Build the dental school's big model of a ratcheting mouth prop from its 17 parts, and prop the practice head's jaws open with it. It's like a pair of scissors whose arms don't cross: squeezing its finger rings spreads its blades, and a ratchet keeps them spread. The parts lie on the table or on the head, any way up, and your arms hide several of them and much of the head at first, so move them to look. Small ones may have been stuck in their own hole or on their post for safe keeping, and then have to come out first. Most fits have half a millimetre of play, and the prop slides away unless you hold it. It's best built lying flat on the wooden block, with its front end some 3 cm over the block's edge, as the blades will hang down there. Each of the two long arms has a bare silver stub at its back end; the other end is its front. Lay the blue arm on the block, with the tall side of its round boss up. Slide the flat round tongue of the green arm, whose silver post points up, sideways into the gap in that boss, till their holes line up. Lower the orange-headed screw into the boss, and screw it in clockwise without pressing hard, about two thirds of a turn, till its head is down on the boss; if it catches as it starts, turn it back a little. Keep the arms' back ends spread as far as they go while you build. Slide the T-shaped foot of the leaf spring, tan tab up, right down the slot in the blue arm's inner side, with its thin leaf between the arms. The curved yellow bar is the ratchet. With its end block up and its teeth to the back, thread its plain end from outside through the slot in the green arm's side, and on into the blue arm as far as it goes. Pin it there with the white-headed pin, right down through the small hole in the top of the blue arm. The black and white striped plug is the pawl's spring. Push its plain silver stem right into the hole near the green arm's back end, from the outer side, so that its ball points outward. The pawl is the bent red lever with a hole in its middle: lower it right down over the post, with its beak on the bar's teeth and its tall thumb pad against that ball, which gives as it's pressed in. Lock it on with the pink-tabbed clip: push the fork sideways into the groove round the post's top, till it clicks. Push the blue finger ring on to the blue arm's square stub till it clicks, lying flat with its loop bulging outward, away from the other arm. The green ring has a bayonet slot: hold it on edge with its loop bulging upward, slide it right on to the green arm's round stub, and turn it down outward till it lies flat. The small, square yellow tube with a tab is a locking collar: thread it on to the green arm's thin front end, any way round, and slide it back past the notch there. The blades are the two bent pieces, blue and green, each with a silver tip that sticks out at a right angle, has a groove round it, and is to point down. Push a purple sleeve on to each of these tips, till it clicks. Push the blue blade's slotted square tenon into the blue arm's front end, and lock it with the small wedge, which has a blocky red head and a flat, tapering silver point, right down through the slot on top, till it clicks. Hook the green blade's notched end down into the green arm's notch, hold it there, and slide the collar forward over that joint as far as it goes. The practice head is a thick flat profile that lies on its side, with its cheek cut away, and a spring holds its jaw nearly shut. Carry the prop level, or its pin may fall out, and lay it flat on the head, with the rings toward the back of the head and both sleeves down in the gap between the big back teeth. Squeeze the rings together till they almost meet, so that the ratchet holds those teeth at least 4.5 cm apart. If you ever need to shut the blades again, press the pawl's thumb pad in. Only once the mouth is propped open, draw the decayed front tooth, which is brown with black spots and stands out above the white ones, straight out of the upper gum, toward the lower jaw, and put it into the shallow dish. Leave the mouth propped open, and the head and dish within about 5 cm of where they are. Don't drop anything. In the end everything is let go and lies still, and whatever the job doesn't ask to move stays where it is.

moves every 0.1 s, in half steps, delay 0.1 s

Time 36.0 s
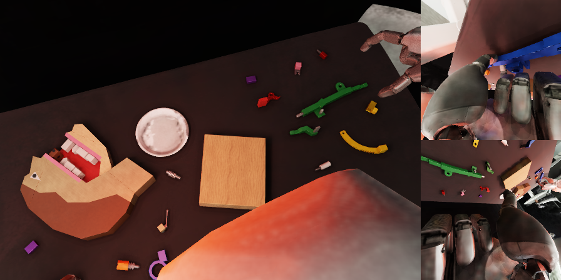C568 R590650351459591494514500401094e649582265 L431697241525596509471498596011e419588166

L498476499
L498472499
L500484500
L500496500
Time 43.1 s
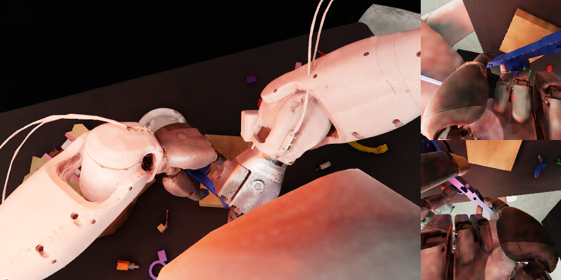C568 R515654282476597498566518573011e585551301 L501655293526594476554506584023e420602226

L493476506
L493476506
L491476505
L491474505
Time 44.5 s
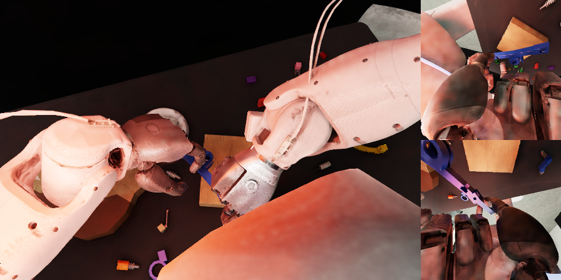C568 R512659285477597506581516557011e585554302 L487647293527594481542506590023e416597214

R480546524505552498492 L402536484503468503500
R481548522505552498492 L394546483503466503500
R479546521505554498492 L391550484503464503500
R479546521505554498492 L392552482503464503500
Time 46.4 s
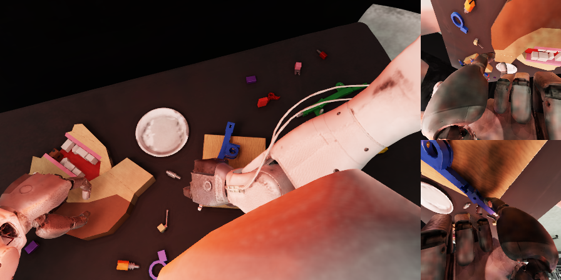C568 R501687297499596529593512464011e576583308 L439668285527596502487501599023e414595185

R499510497
R500508500e517526501
R500504500502500501515e519522502
R503502499501500498515
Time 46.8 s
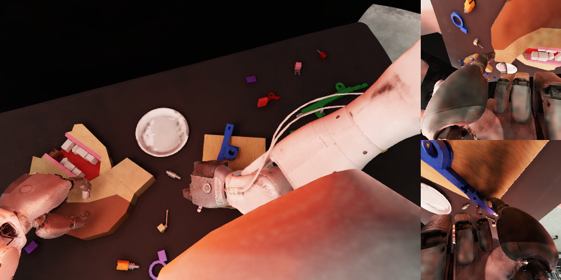C568 R501688296499595530593512464015e577585308 L439668285527596502487501599023e414595185

R500500500501500498510
R500500500
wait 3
R502484496
R501466494
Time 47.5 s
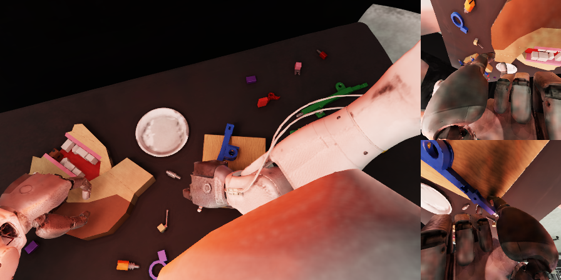C568 R501687296500595530593511464020e579585308 L439668285527596502487501599023e414595185

R506460505499502502509
R517462512498504504509e555496501
R537474530496510505505e580504499
R558486546490514507500
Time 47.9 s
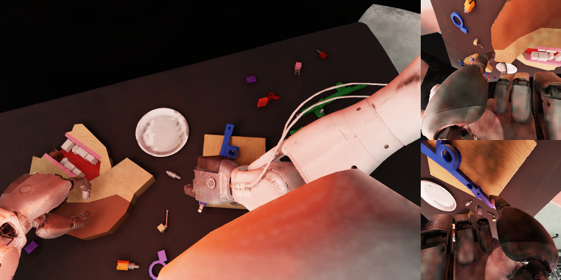C568 R505680299499596528591513461028e588582308 L439668285527596502487501599023e414595185

R575488563489518510500
R587490575489520510500
R594500578486522511500
R596506579486522511500e599506461
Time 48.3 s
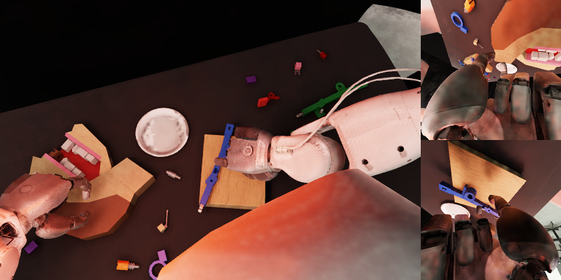C568 R522679313494598519583515447028e608580304 L439668285527596502487501599023e414595185

R598508580486522511500e587510458
R598510580486524511500
R597512577486524511500
R597510577488522512500
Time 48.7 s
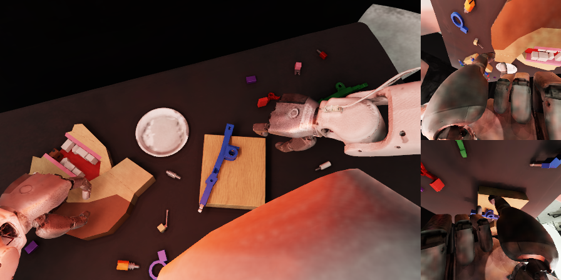C568 R545681332487599509570515431028e624582296 L439668285527596502487501599023e414595185

R597510577488522512500
R595510576486522511500
R593516575486522511500
R593522575486520511500
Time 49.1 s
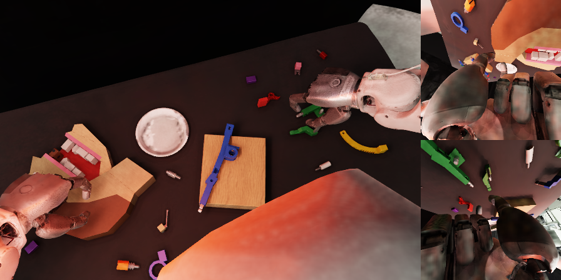C568 R563684346481598502558513420028e628585293 L439668285527596502487501599023e414595185

R582524566489518510500
R571526556490516508500
R552524541493512506500
R535520529496508505500
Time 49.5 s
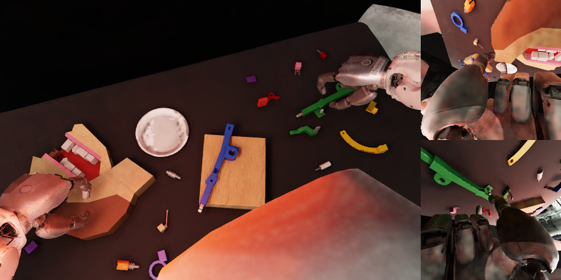C568 R579689358474597497547510412028e626590294 L439668285527596502487501599023e414595185

R516512514
R504504502
hold
hold
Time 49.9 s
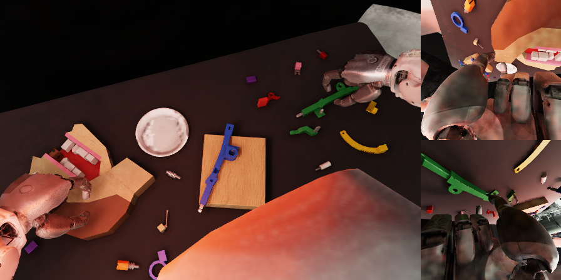C568 R581690360473596497546510412028e624593295 L439668285527596502487501599023e414595185

hold
R496510500
R494522499
R493522497
R495520498
R496520500
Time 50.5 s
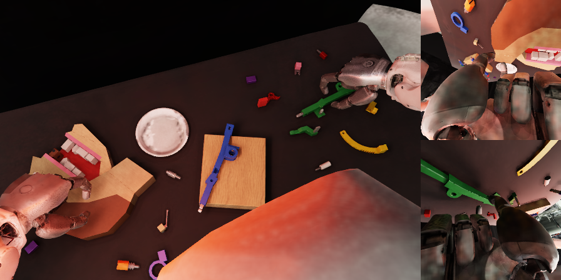C568 R580694360473596497545510411028e623595296 L439668285527596502487501599023e414595185

R495518498
R496514498
R498510499
R498508499500500500470
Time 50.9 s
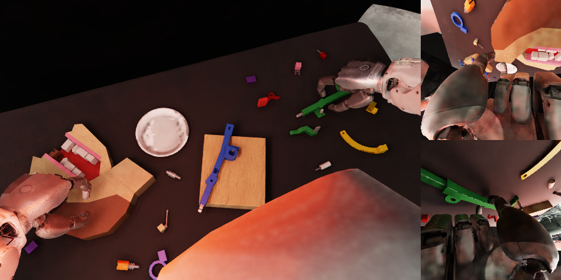C568 R579698360473596497545510411020e621598296 L439668285527596502487501599023e414595185

R498508499500500500470
R500504500500500500492
R501502498498500499492
R501502498498500499492
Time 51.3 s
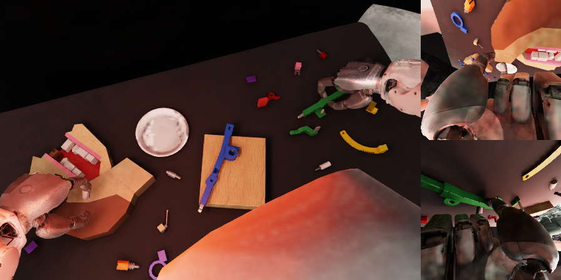C568 R579698360473596497545510411011e621598296 L439668285527596502487501599023e414595185

hold
R501490498
R501478498
R501482503
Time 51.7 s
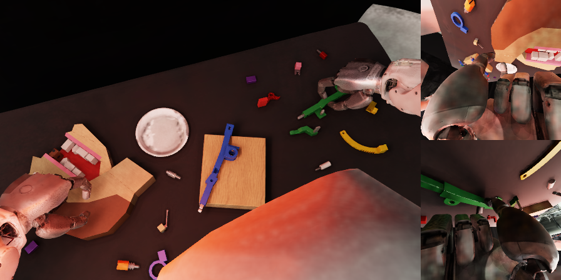C568 R579696360473596496546509411011e622596296 L439668285527596502487501599023e414595185

R501482503
R500476500
R501472503
R501484503
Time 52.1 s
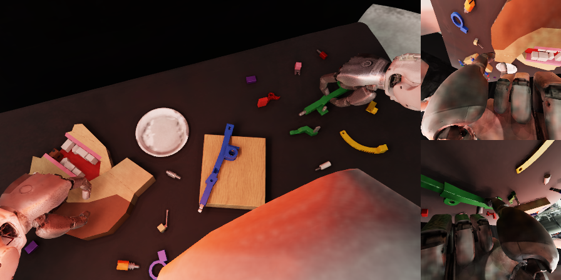C568 R579692360473596496546509411011e623594295 L439668285527596502487501599023e414595185

R502494501
hold
hold
hold
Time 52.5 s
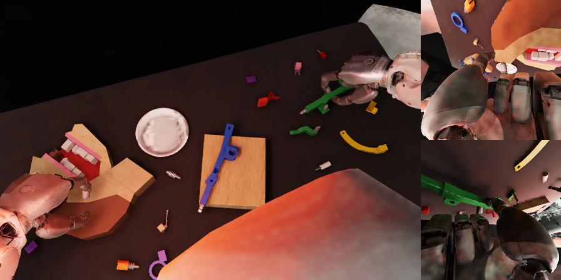C568 R579690359473596496546509412011e625591294 L440668285527596503487501599023e414596186

hold
R489484491500494500492 L515504511503498499500
R481466478500490500492 L529506522505496498500
R471458467502486501492 L545510536506494496500
R464458459500482500492 L554514544507492494500
R449472444500476500492 L572518555510492492500
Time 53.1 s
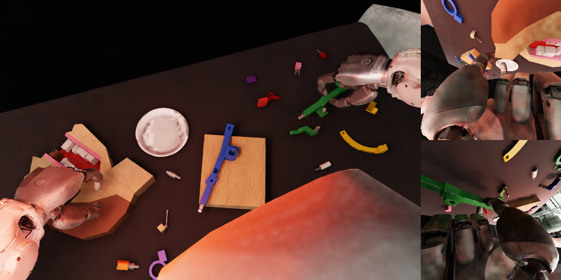C568 R573683352474596493555509417011e628587293 L448670292529595508482497598023e414599191

R438484432500470500492 L581520563512490492500
R429492419500466500492 L585520565512490492500
R421498412500462500492 L587520566513490491500
R419500408500462500492 L586520567513490491500
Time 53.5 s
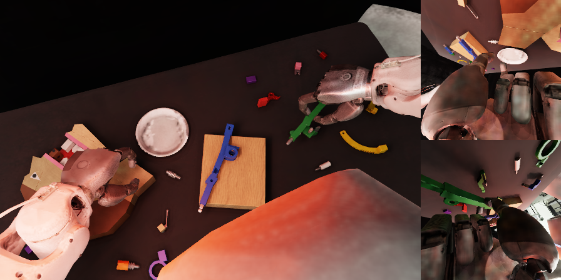C568 R558682335477596487574509434011e627584293 L465674307534592520474488596023e416606204

R418500410500462500492 L586520567510488492500
R418502410500460500492 L587520566510488492500
R419502408500460500492 L587518566513490491500
R425502413500464500492 L576516556512492492500
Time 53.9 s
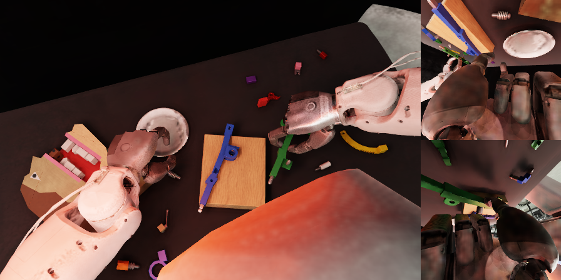C568 R541682316482596481590509458011e621584298 L483678321538587532464482592023e422615219

R429504419500466500492 L565514549510492493500
R443506437500472500492 L551510538507494494500
R456508452500480500492 L540508529506496496500
R476522471500488500492 L519504515
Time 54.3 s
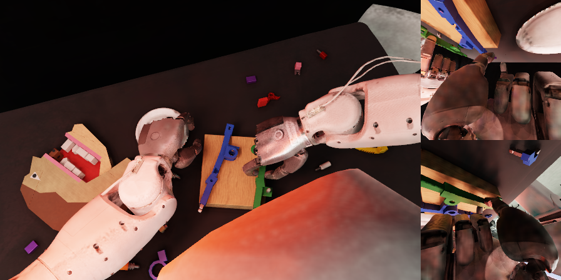C568 R529683302486596478597509477011e612585303 L494681330539584539459478589023e429621228

R489534486 L507500503
R495522496
R499506497 Le502508495
Le502508495
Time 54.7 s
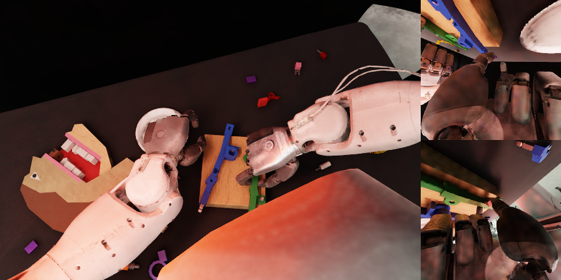C568 R528687301487596477597509479011e608588304 L494681330539583539459478588023e431622229

hold
hold
hold
hold
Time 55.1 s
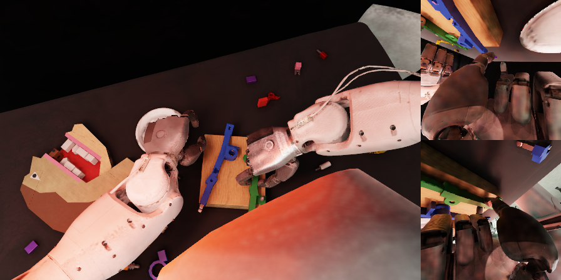C568 R528687301487596477597509479011e608588304 L495681330539583539459478588023e431623228

hold
hold
R497500501
R495500502
R492502503499498502492
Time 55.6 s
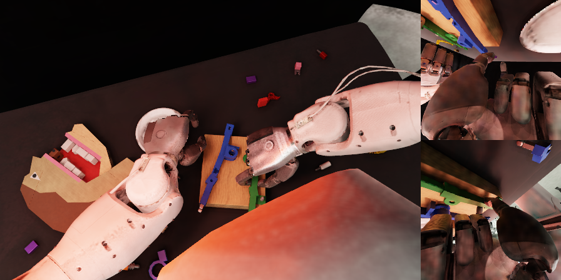C568 R527688301486596477598509480011e608588304 L494681330539583539459478588023e431623228

R492502503
R493502501501498503492
R496502500
hold
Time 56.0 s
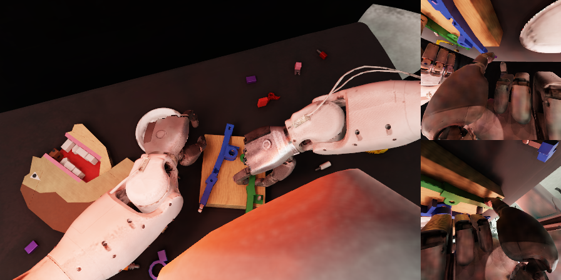C568 R526688301485596477598511481011e607589304 L494681330539583539459478588023e431623228

hold
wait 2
R496500500
R493500501
R495502502
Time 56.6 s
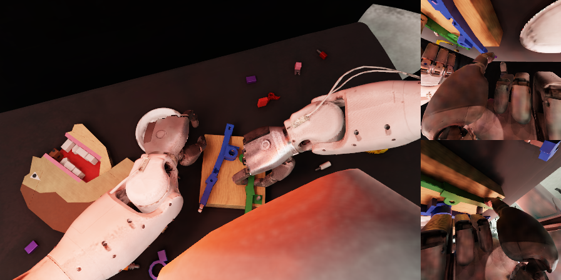C568 R525688301485596477598511481011e606589305 L494681330539583539459478588023e431623228

R494502504
R492500503
R495500502
R495502502
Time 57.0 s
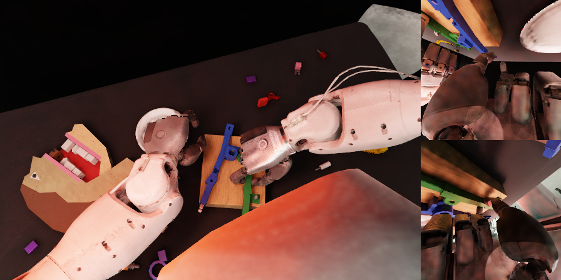C568 R524688302485596477598511481011e605589305 L494681330539583539459478588023e431623228

R492502503
R495500502
R497500501
hold
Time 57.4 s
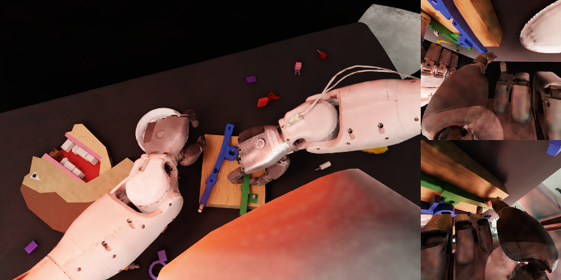C568 R523688302485596477598511481011e604589305 L494681330539583539459478588023e431623228

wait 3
R497502503
R492502503
R493500501
R496500500
R495502502
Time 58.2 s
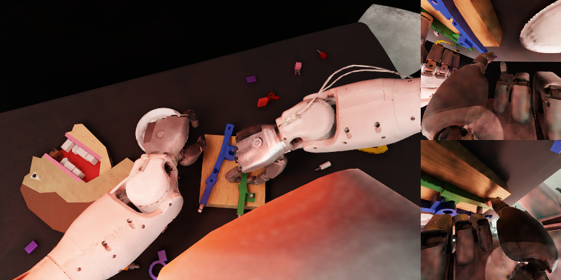C568 R521688302485596477598511481011e603589305 L494681330539583539459478588023e431623228

R493502501
R493500501
R493500501
R496502500
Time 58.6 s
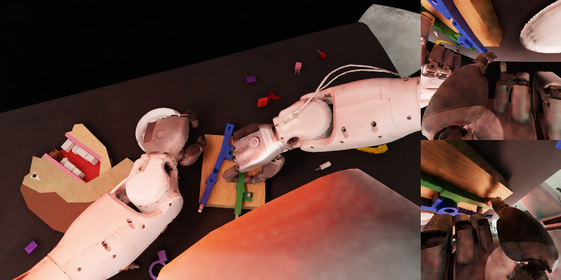C568 R520688303485596477598511481011e602590306 L494681330539583539459478588023e431623228

R496502500
R495500502500498500492
R495500502
R493502501
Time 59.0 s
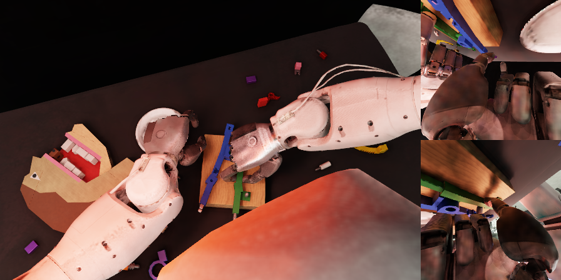C568 R519688303485596477598511482011e601590306 L494681330539583539459478588023e431623228

R496502500
hold
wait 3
R500500500500500500520
R500500500500500500520
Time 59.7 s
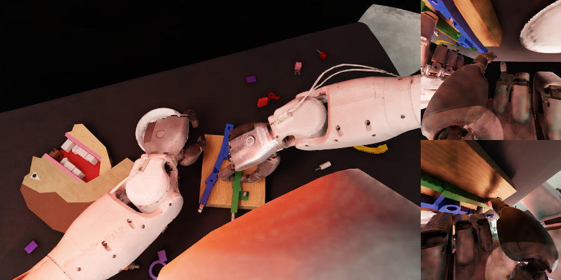C568 R518688303485596477598511482018e601590306 L494681330539583539459478588023e431623228

R500500500500500500514
hold
hold
hold
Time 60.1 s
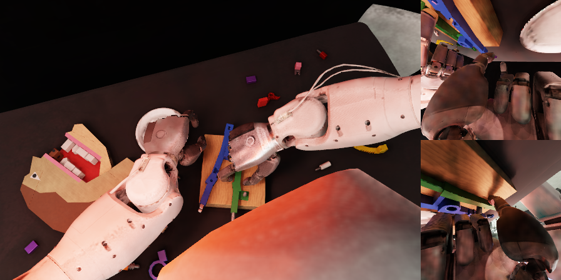C568 R518688303485596477598511482025e601590306 L494681330539583539459478588023e431623228

hold
R502488501
R503476503
R503480503
R501480503
R501474503
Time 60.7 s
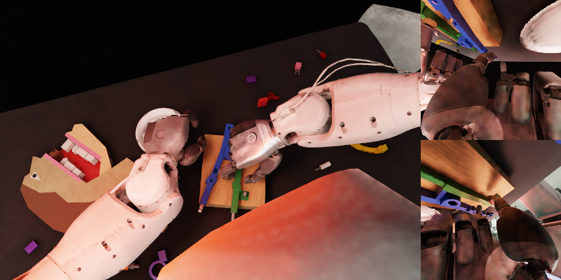C568 R519684304485596477598511482025e603588306 L494681330539583539459478588023e431623228

R501474503
R502488501
R500496500
hold
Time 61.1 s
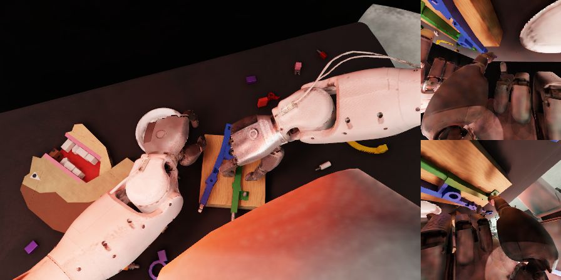C568 R519681304485596477598511482025e604586306 L494681330539583539459478588023e431623228

hold
L490502482498502499512
L478502466497504497512
L465504447494506493506
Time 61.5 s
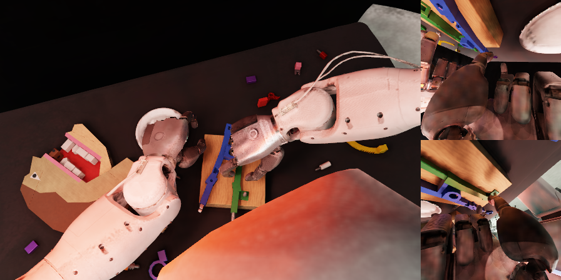C568 R519680304485596477598511482025e604586306 L492681325542583537461480590034e427621222

L458504433493506490500
L445506418493508490500
L439508407492510490500
L436508403492508490500
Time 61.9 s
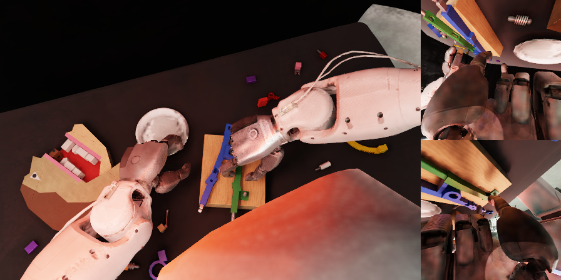C568 R519680304485596477598511482025e604586306 L482682309550582530466487593034e421617210

L436506403492510490500
L436506403490510489500
L437508401490510489500
L437508401492510490500
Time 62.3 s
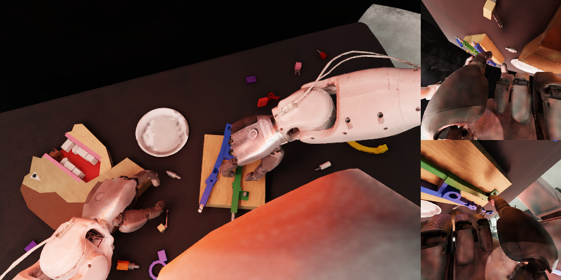C568 R519680304485596477598511482025e604586306 L469683288559578520473496596034e416608193

L437506401492510490500
L440506405492508490500
L442508410492508490500
L451518423493508490500
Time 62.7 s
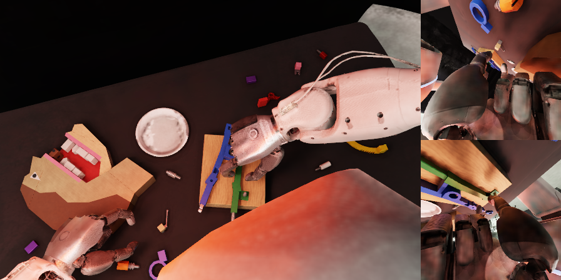C568 R519680304485596477598511482025e604586306 L457684268566574511480504598034e415601182

L461528436494506493500
L472530454495504496500
L479530469497504497500
L491516485
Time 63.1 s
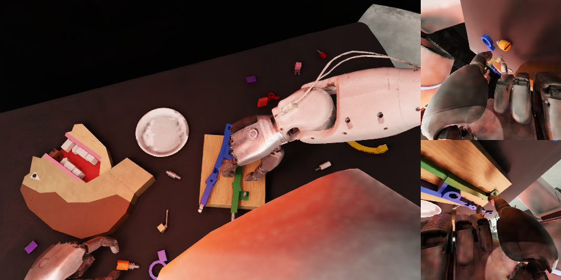C568 R519680304485596477598511482025e604586306 L450691257569572505484508598034e415599180

L500504496
hold
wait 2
L504510502
L506522501
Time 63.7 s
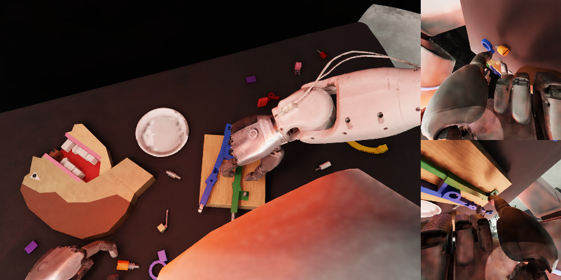C568 R519680304485596477598511482025e604586306 L450692257570572505484508598034e416601180

L508524501
L508520501
L508520501
L506520501500502500500
